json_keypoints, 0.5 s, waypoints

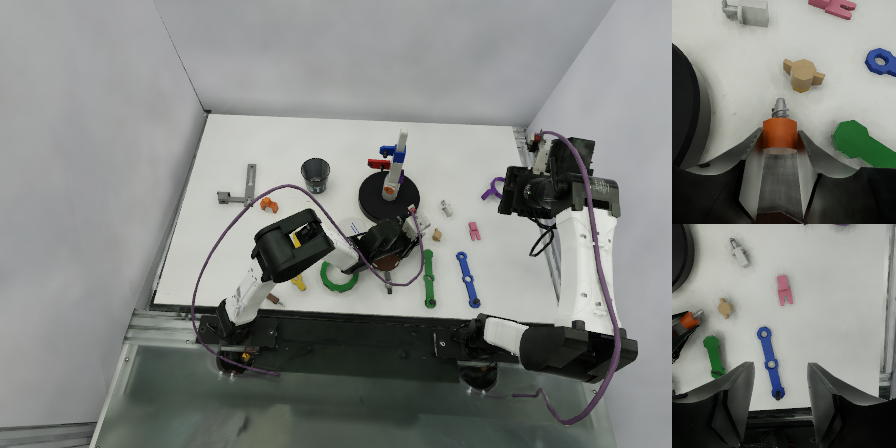R 268 -341 252, 56 -5 -83, -7 -100 1, 45. L 286 -161 35, 52 -80 -32, -84 -55 2, 25. Camera -159 42 930, 47 3 -88, 6 -100 0
{"right": {"points": [200.2, -335.6, 351.3, 269.9, -308.6, 252.0, 265.4, -373.5, 252.5]}, "left": {"points": [224.1, -65.1, 73.4, 267.1, -173.1, 35.8, 305.0, -148.2, 35.1]}}

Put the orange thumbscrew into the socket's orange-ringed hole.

{"right": {"points": [200.0, -335.6, 350.7, 269.3, -308.0, 251.2, 264.9, -373.8, 251.7]}, "left": {"points": [232.5, -35.4, 114.1, 292.8, -138.4, 98.2, 307.0, -126.9, 90.2]}}
